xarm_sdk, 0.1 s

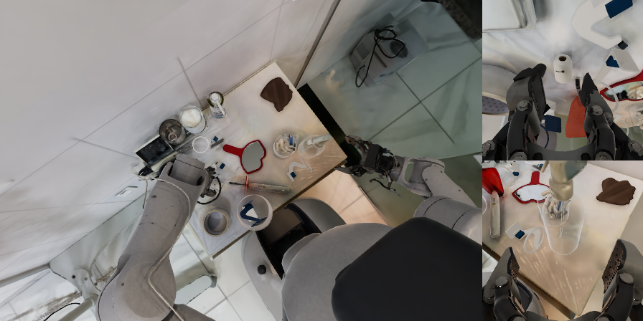R 234 -258 133, 78 54 -31, 57 -82 0, 101. L 396 143 54, -14 -11 -98, 58 -82 1, 37. Camera 313 74 995, 9 -6 -99, -57 -82 0
right.set_servo_cartesian([234.3, -257.7, 133.0, -179.8, -71.8, 34.4])
right.set_gripper_position(709)
left.set_servo_cartesian([395.5, 142.7, 53.9, 179.4, 10.2, 35.1])
left.set_gripper_position(263)

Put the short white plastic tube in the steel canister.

right.set_servo_cartesian([234.4, -257.6, 133.1, -179.7, -71.8, 34.4])
right.set_gripper_position(704)
left.set_servo_cartesian([393.2, 143.8, 40.1, 179.9, 10.1, 35.0])
left.set_gripper_position(265)
